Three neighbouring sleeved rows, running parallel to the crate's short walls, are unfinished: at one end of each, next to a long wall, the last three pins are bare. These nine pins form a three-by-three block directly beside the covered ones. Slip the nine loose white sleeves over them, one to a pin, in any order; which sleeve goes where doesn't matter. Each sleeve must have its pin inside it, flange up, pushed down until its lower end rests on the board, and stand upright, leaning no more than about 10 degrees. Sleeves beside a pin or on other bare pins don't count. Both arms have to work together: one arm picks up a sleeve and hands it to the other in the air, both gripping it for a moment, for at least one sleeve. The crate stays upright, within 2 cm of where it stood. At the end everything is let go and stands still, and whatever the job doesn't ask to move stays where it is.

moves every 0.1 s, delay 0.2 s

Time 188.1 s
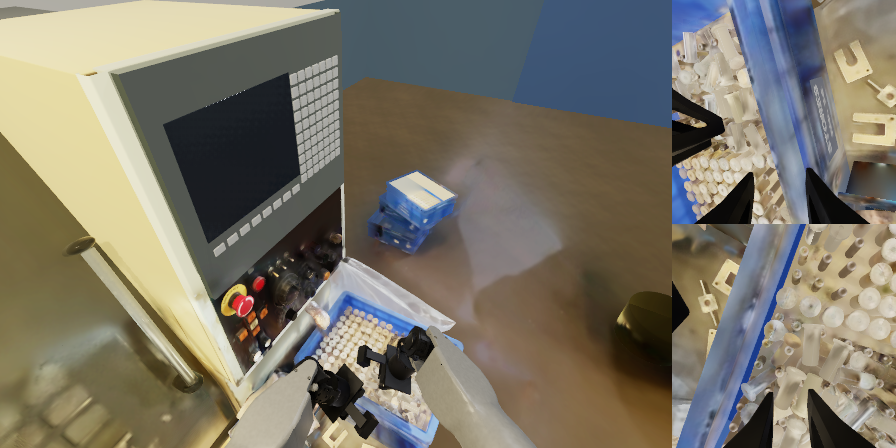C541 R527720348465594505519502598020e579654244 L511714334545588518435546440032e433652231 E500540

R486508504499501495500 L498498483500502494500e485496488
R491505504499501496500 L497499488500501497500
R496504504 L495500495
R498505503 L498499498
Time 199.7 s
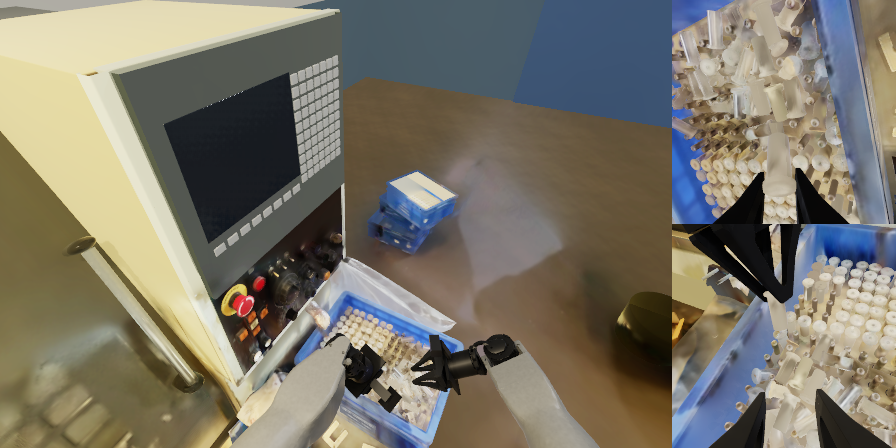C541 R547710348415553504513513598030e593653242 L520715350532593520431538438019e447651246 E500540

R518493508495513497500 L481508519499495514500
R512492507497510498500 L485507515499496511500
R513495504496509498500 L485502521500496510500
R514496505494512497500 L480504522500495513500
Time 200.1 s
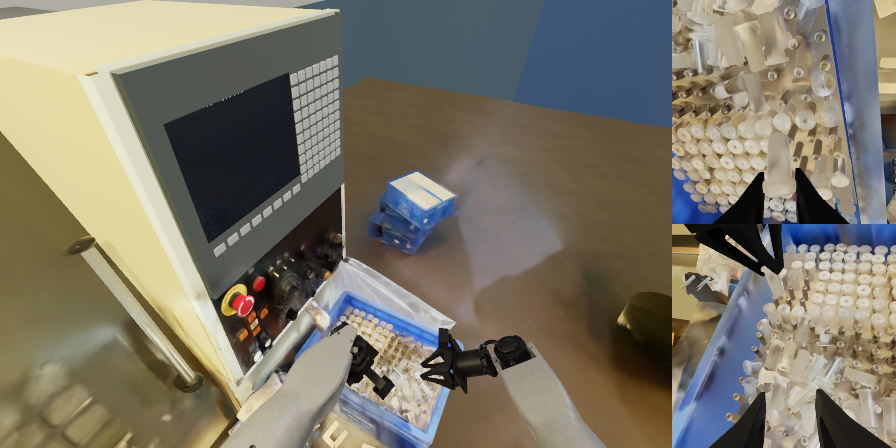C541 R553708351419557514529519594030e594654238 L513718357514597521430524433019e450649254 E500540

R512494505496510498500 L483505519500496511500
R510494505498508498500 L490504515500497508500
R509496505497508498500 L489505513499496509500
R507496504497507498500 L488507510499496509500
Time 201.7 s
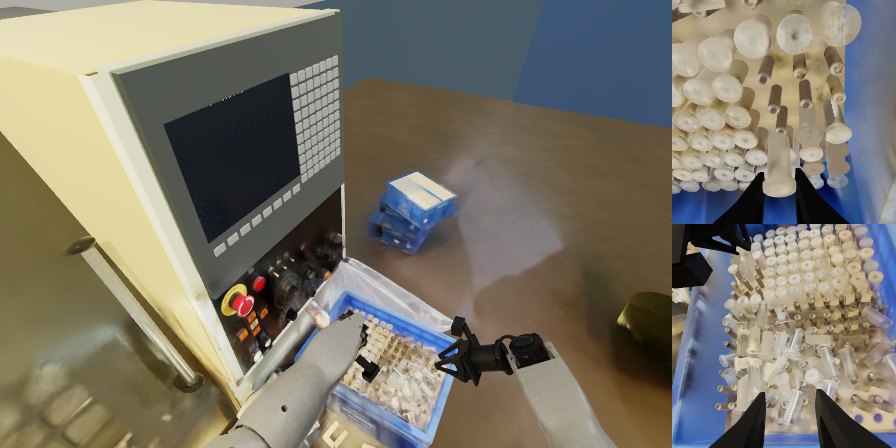C541 R562706355428564526552526581030e594655234 L500727368486597519434505425019e458644266 E500540

L500498501
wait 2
L498500500
L497500500
L497503501
L497506501
L497507501
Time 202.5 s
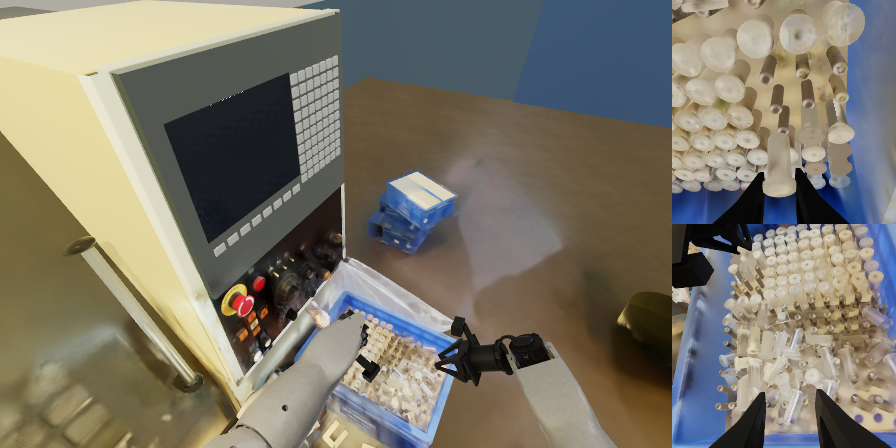C541 R562706355428564526552525581030e594655234 L500727369486597519434505425019e459644266 E500540

L498505500
hold
L502499500
L502499500
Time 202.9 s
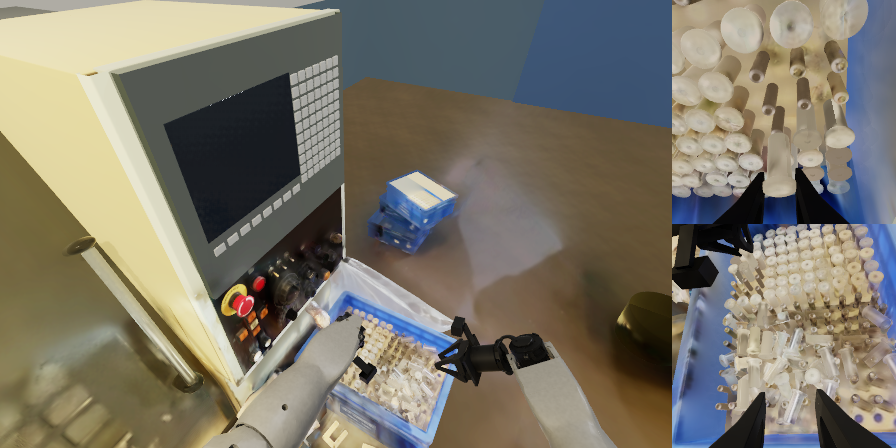C541 R562706355428564526552526581030e594655234 L498729369485597519434505425019e459644267 E500540

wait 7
L500502500
L499505501
L499506501
L499503500
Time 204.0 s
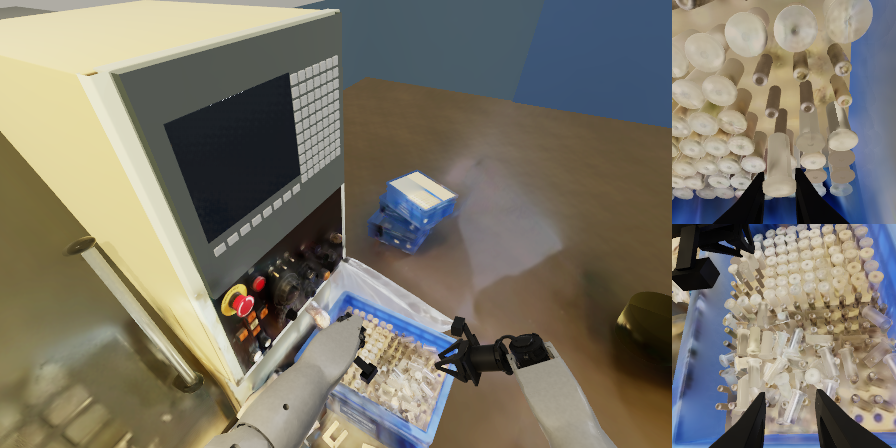C541 R562706355428564526552526581030e594655234 L499730369486597519434505425019e459644267 E500540

hold
hold
hold
L500503500
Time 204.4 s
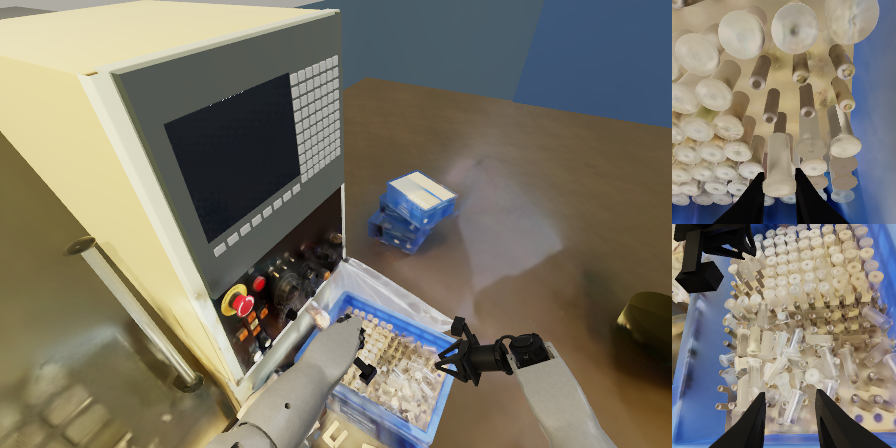C541 R562706355428564526552526581030e594655234 L498731369486597519434505425019e460644267 E500540

L500506501
L500507501
L501506501
L501503501500500500514
L501501501500500500506
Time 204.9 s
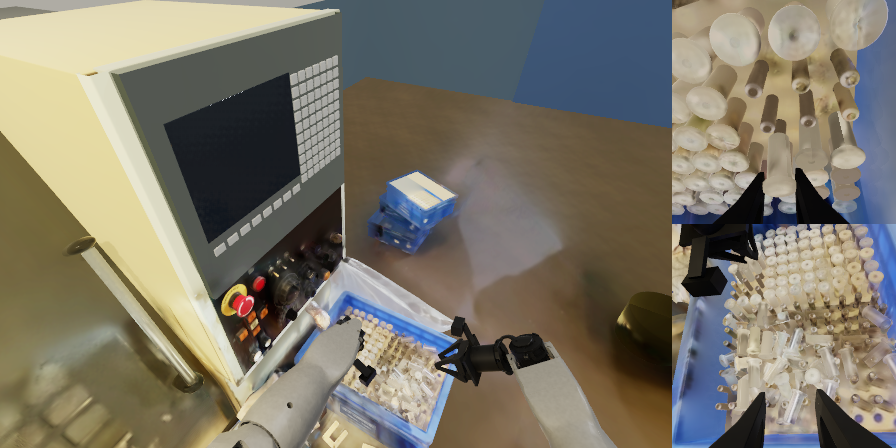C541 R562706355428564526552526581030e594655234 L498734370486597519434505425019e461643268 E500540

hold
hold
hold
hold
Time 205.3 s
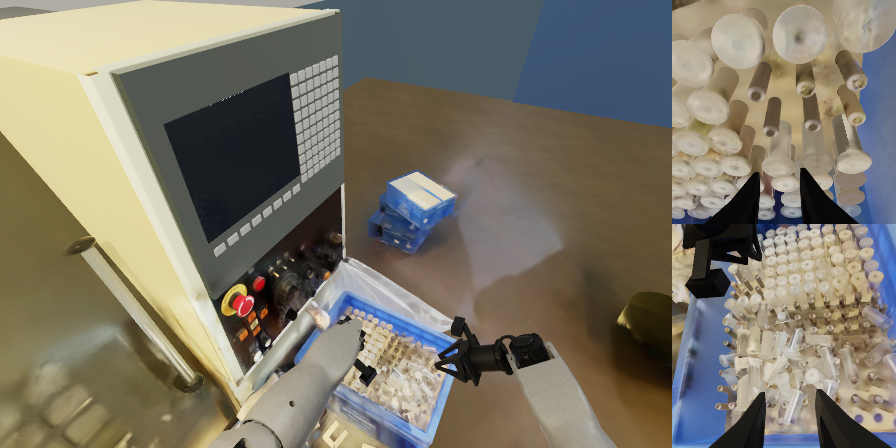C541 R562706355428564526552525581030e594655234 L498735370486597519434505425024e462643268 E500540

hold
L506487494
L511475488
L522476484498499496507
L526487479495498493507
L524493478494497493505
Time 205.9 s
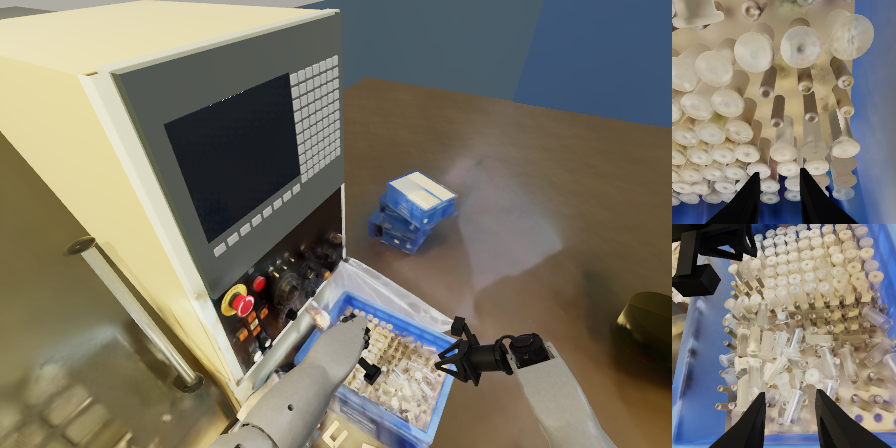C541 R562706355428564526552525581030e594655234 L502728368486597519433505426026e461644266 E500540

L526495477493497493500
L532495476493497492500
L532494478494498492500
L532495477494498493495
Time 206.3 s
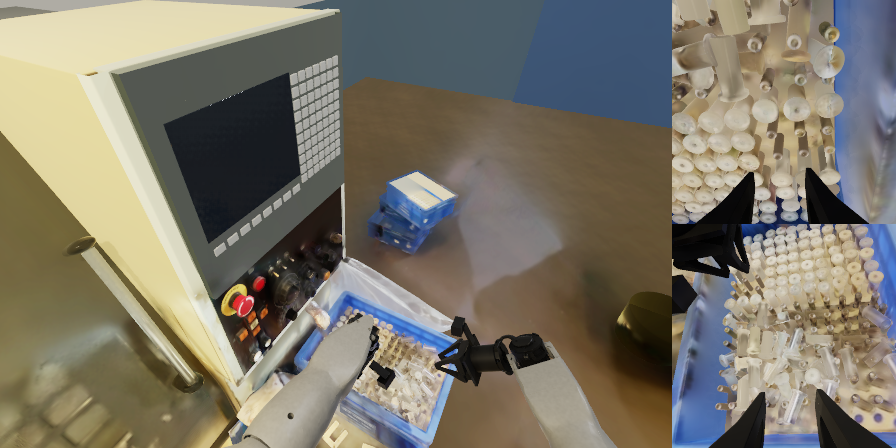C541 R562706355428564526552525581030e594655234 L511726360494599510437504423031e462646263 E500540

L530497476493497493495
L528498478493497493490
L530498477494497492494
L531498476493497492500
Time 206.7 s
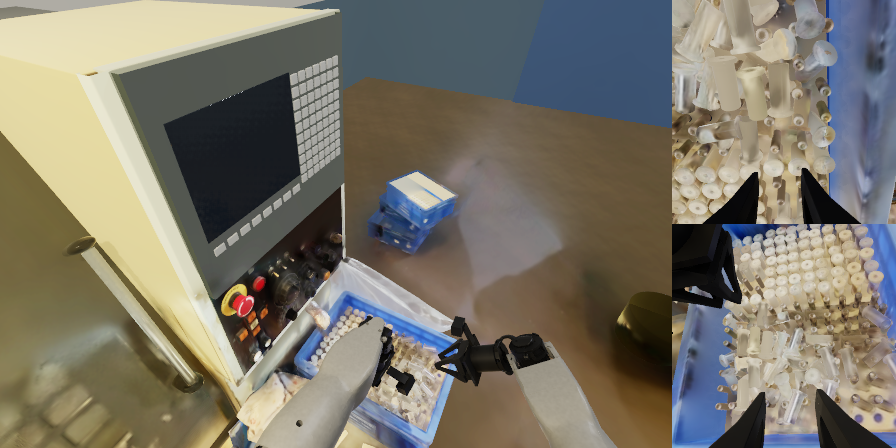C541 R562706355428564526552525581030e594655234 L525724351505600500440503420023e468648259 E500540

L529499476493497493500
L527500479494497494500e507501495
L523501483495497494500e504500497
L517502487496498496500
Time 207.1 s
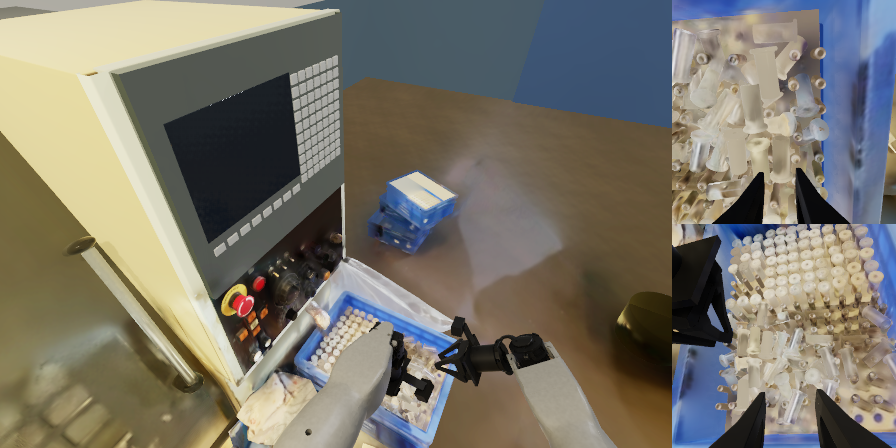C541 R562706355428564526552525581030e594655234 L535724344514599493444503417019e472649257 E500540

L512501492497498497500
L510501491497498497500
L510500492498499497500
L506504495
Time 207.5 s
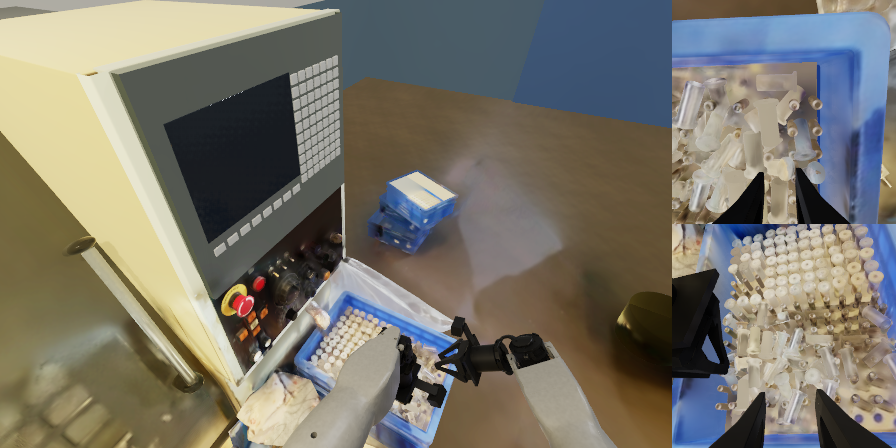C541 R562706355428564526552525581030e594655234 L541724339520597489445502416019e474649256 E500540

L503507498e497497505
L501508500e497496507
L499506502
L497506505
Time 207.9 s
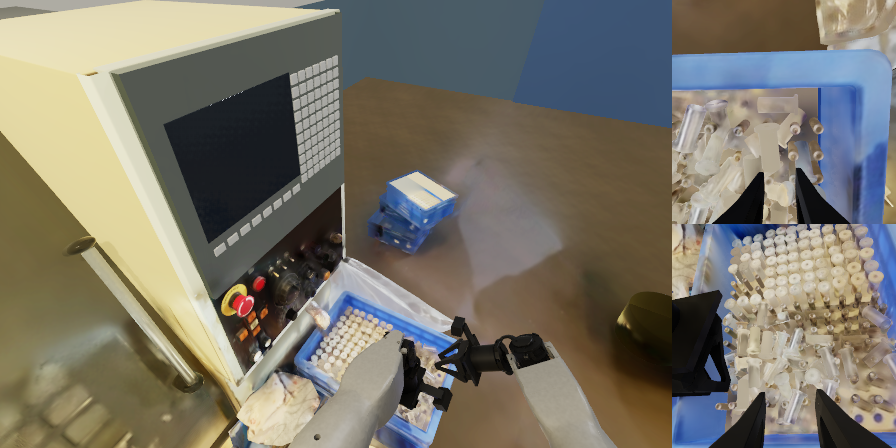C541 R562706355428564526552525581030e594655234 L545726336523596487446502416019e475649255 E500540

L498504503
L498501501
hold
hold
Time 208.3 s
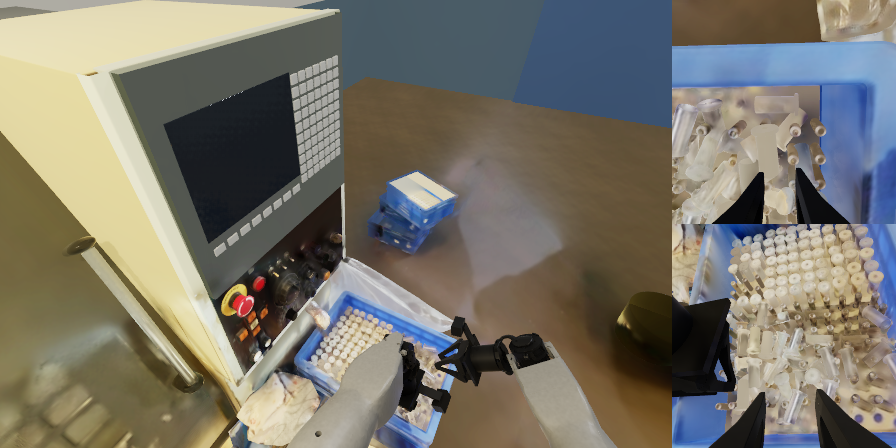C541 R562706355428564526552525581030e594655234 L544728337522597487447501415019e475649257 E500540

hold
L501501503500496500500
L502503504500491500500
L503505503500493500500
L504507500
L502509499
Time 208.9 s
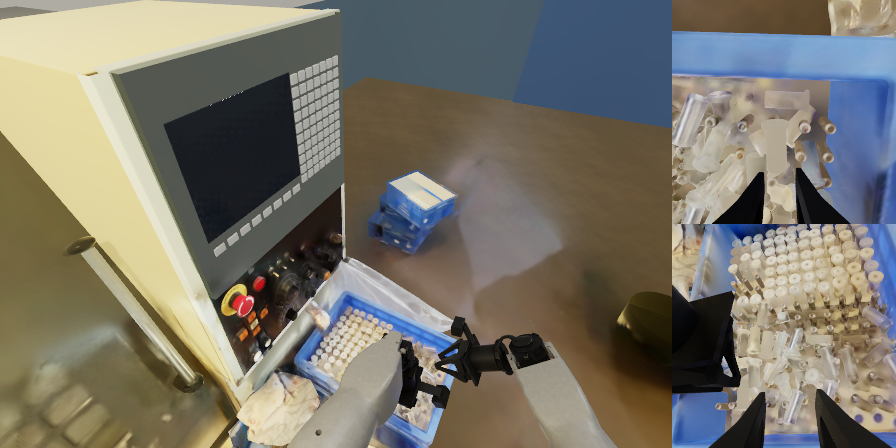C541 R562706355428564526552525581030e594655234 L544729339523597489452502412019e475649257 E500540

L501506500e498496507
L501502500e496497506
L499498503
L496499504
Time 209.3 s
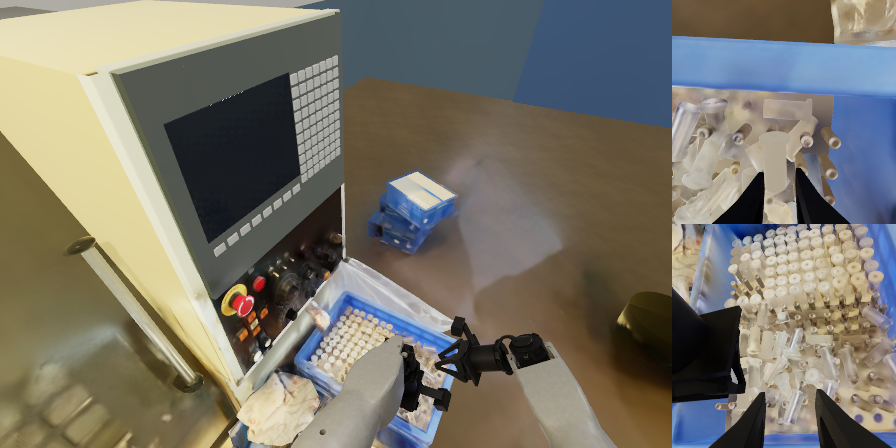C541 R562706355428564526552525581030e594655234 L546732338523597488452501412019e477648257 E500540

L497499502
hold
hold
hold
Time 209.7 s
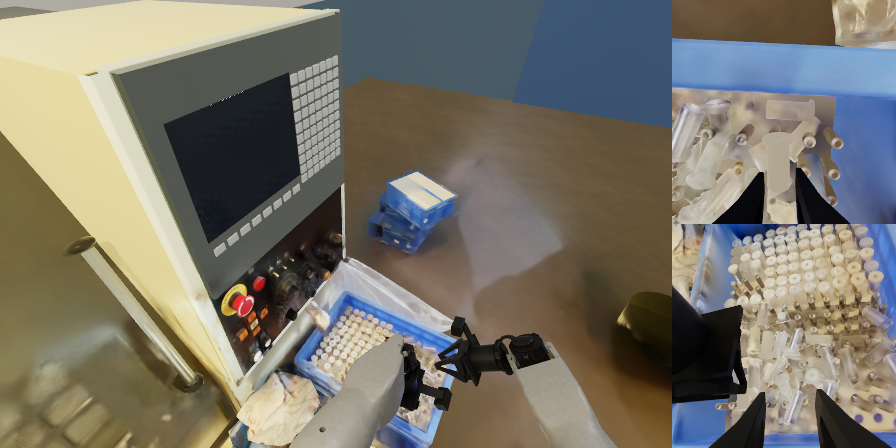C541 R562706355428564526552525581030e594655234 L546732339523597489453501412019e476648258 E500540

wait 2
L499503500
L497506501499499501500
L498505501
L500505500
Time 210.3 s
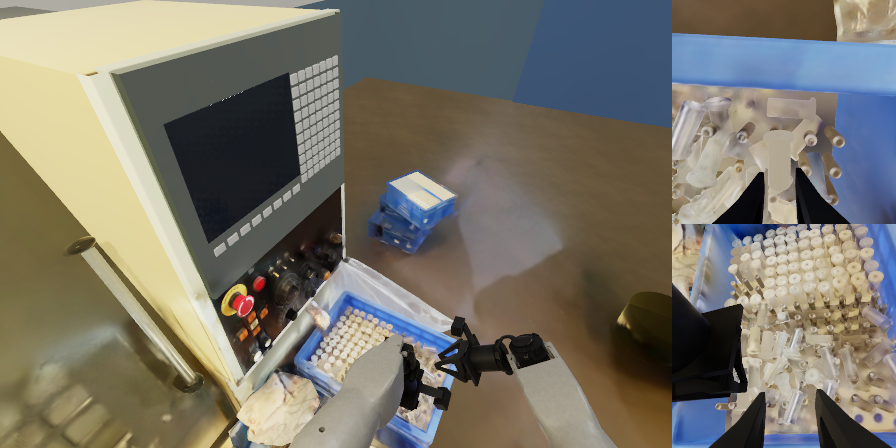C541 R562706355428564526552525581030e594655234 L545732339523597489453501412019e476648258 E500540

L502505500
L503505499
L504505499e498497505
L504503499e497497505
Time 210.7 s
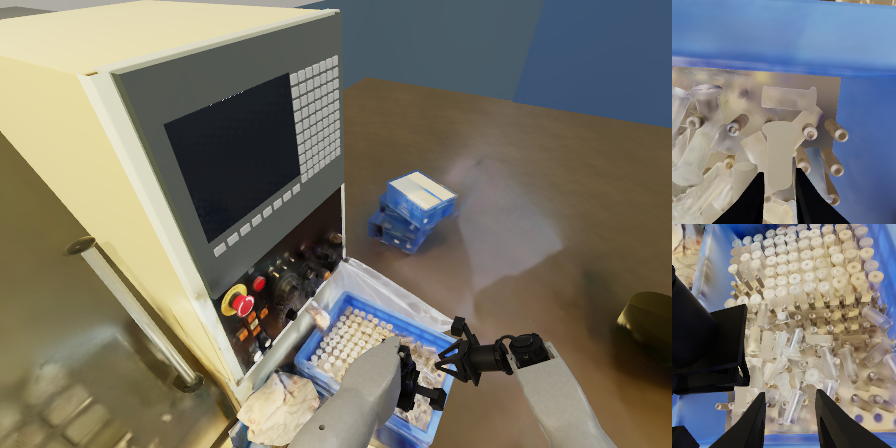C541 R562706355428564526552525581030e594655234 L543736339522597489454500411019e476648259 E500540

hold
L498498503
L498499502
hold
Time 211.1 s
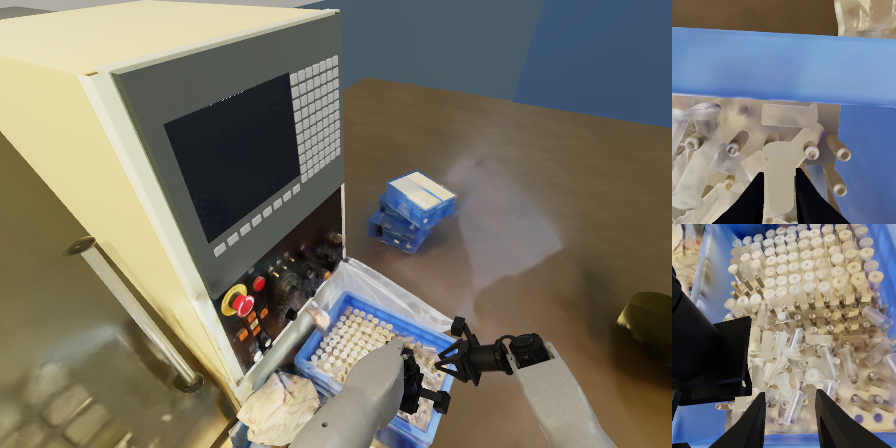C541 R562706355428564526552525581030e594655234 L546736339523597488453500412019e477647260 E500540

hold
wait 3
L500499500500500499495
L501499500500501499495
L500499499500500500491
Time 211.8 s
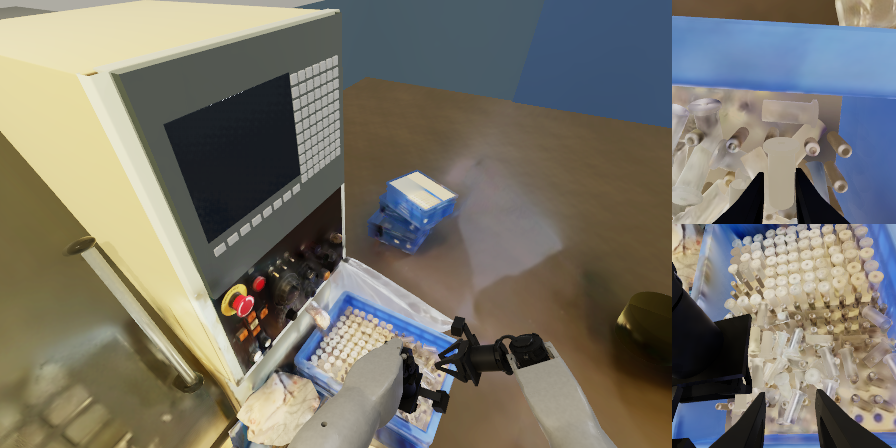C541 R562706355428564526552525581030e594655234 L545737339523597488454500411018e476647261 E500540

L500499499500500500493
L500499499500500500493
L500500499500500500495
L499500500500500500495
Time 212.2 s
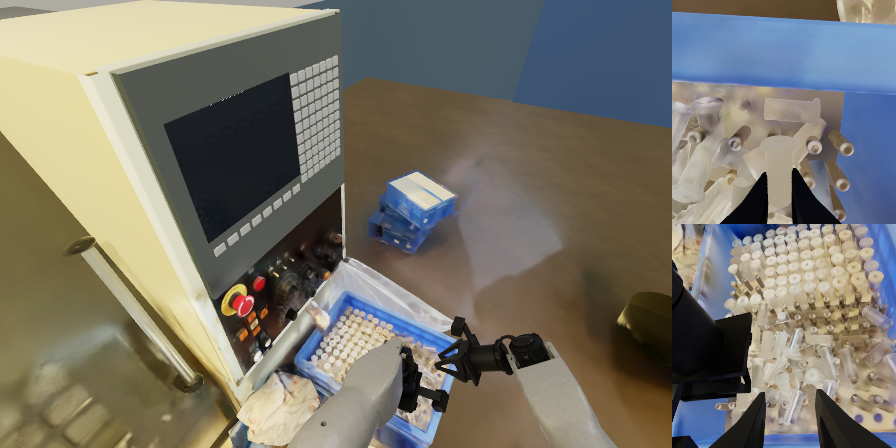C541 R562706355428564526552525581030e594655234 L545737339523597489453501411014e476647261 E500540

L500487500500500500505
L500474500
L500474501500498493500
L501482501499495486500
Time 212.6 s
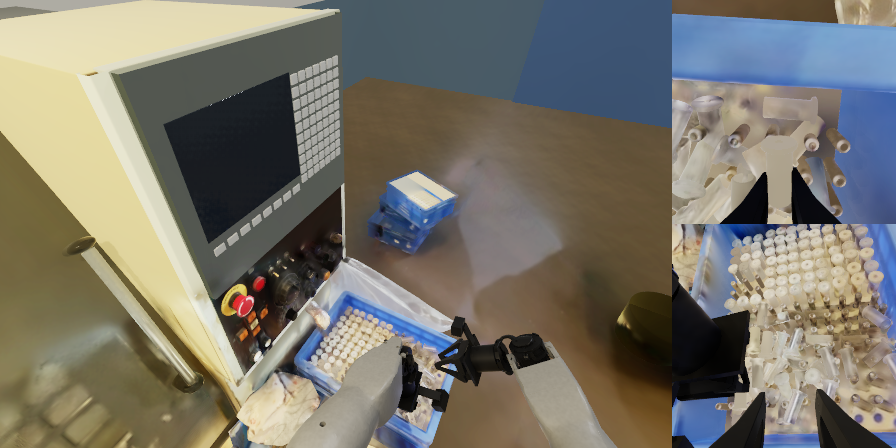C541 R562706355428564526552525581030e594655234 L545734339523597488453500412014e475647260 E500540

L498490497497494484500
L495495493496495485500
L498492494496495484500
L499489497497494483500
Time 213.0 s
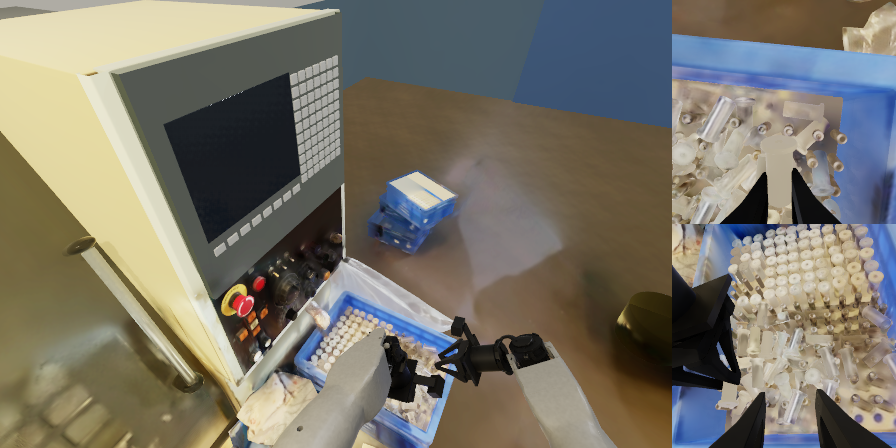C541 R562706355428564526552525581030e594655234 L545726340540591489460506409014e470649256 E500540

L499488499498494483500
L497489499498494484500e489504489
R491496488 L496492497497495485500e490503489
R482493477 L494493499497495486500
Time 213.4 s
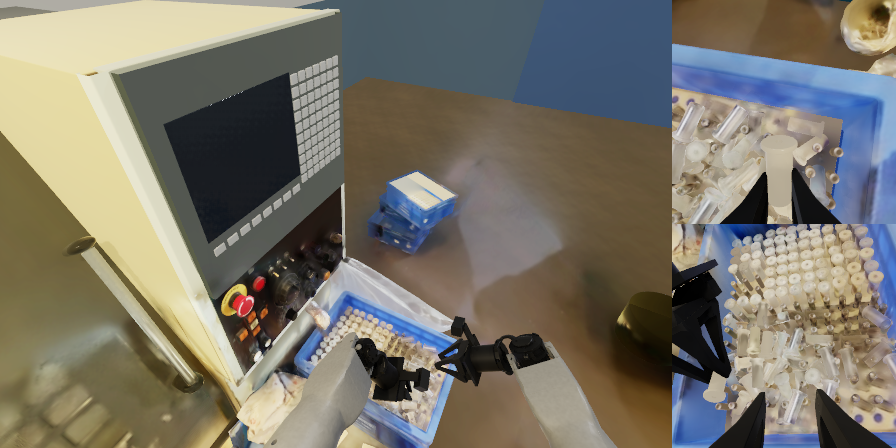C541 R562706355428564526552525581030e594655233 L545721340562578490470511405014e467652251 E500540

R482496477 L496495499498496490500
R482501476 L499495498498497490500
R483500480 L498495498498497490500
R482496481 L497495499498497490500
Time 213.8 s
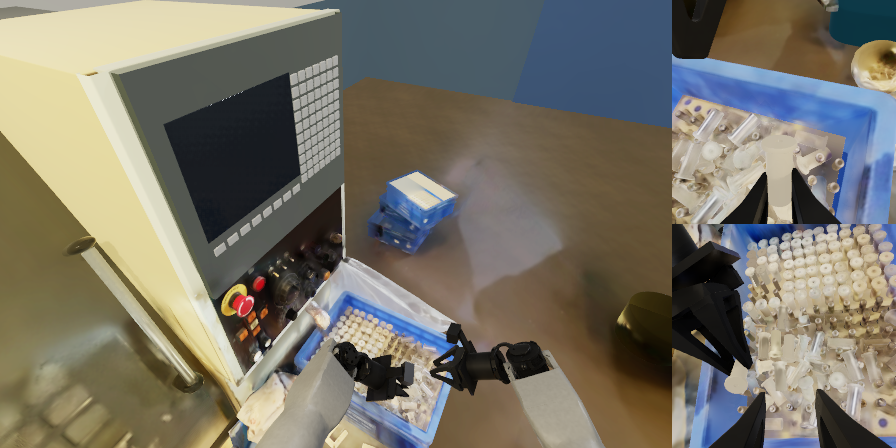C541 R557704349428564526552525581030e592656227 L543718341575565492478513403014e464653248 E500540

R488499487 L498498498499498494500
R490503490 L500498498499498495500
R491504493 L500498498499498495500
R490503494 L499497499499498495500
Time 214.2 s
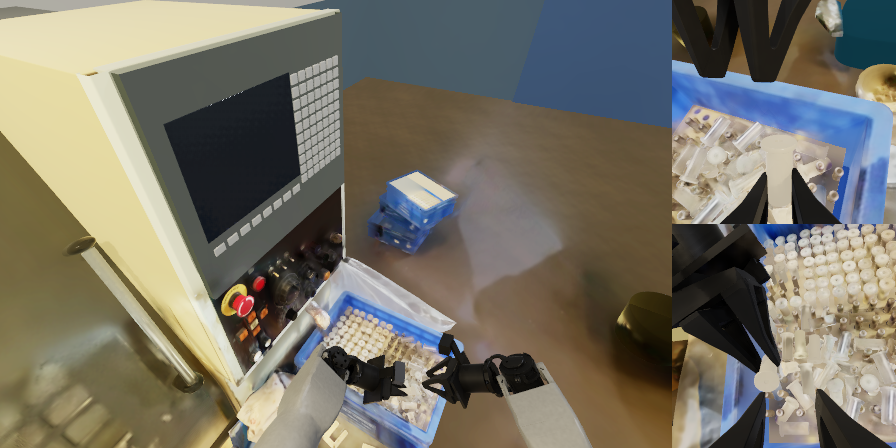C541 R551704342428564526552526581030e590657220 L542716340583556494483514402014e464653246 E500540

R490504494 L499498499499499496500
R492503495 L500498499499499496500
R493502496 L500498499499499496500
R493502496 L500499498499499496500
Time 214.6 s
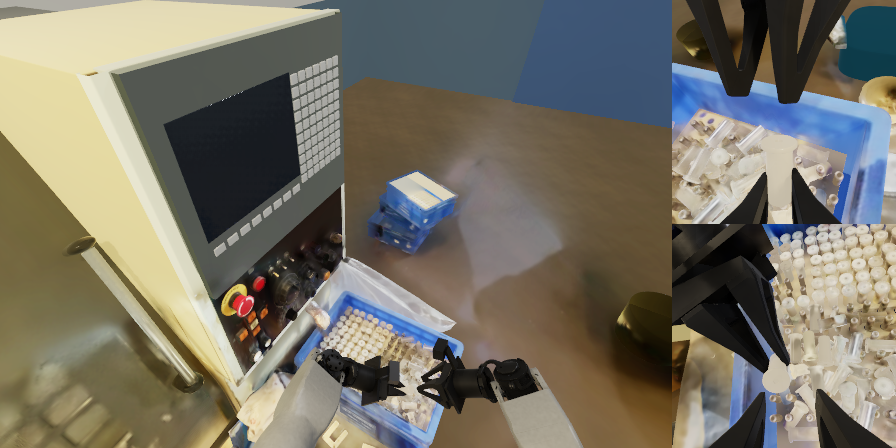C541 R548706341428564526552526581030e588657219 L541715341586551495486514402014e464654245 E500540

R493502496 L500499498499499497500
R494502496
R497501498 L502499498
L502499499
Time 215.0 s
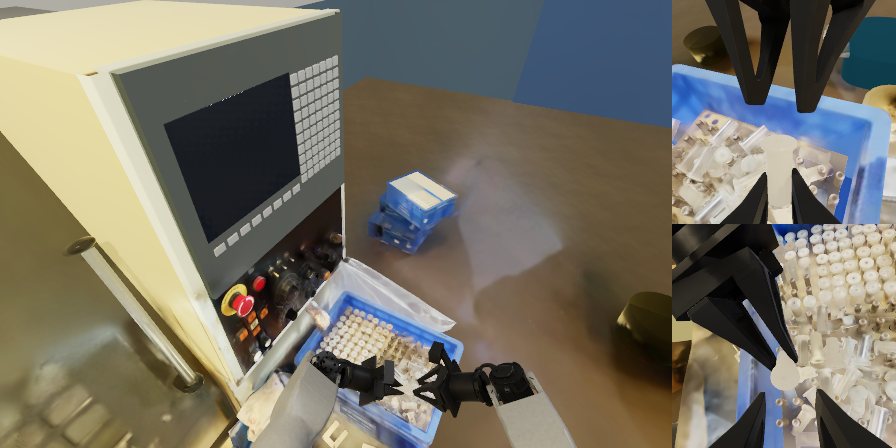C541 R546707339428564526552526581030e587658218 L539715341588548497489514402014e463654244 E500540

L502499499
L502499499
L502499499
hold
hold
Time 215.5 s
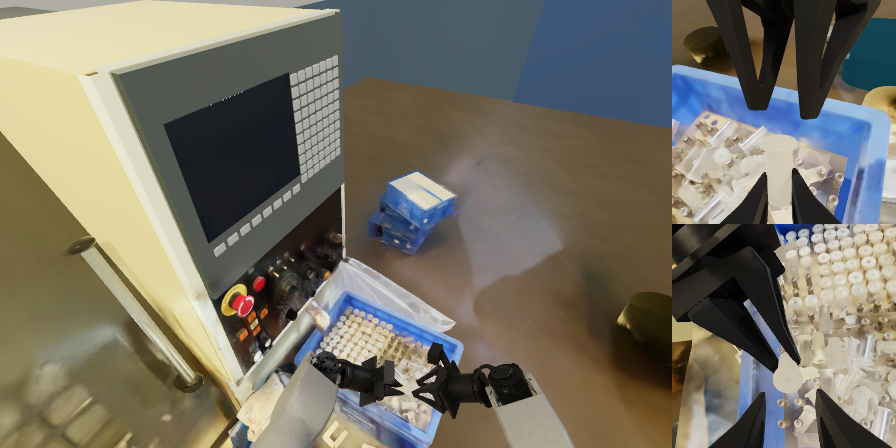C541 R546707339428564527552526581030e587658217 L540715341588547497489514402014e464654244 E500540

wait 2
R496501501501501499500
R493503503502501498500
R491503502502501498500
R491502502
